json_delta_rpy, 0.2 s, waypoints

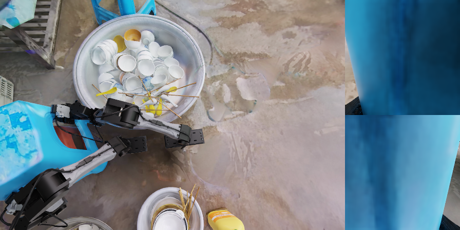R 208 495 288, 16 98 -9, 98 -15 14, 44. L -143 638 295, 58 81 -8, 80 -59 -14, 42. Camera -105 -18 1129, 27 -10 -96, -14 -99 6

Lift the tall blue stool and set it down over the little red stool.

{"right": {"position": {"x": 1.7, "y": 0.8, "z": -4.5}, "rotation": {"roll": -2.2, "pitch": 1.8, "yaw": 2.5}, "grip": 0.05}, "left": {"position": {"x": 4.8, "y": -1.5, "z": 1.3}, "rotation": {"roll": -2.6, "pitch": -1.3, "yaw": -1.5}, "grip": 0.03}}
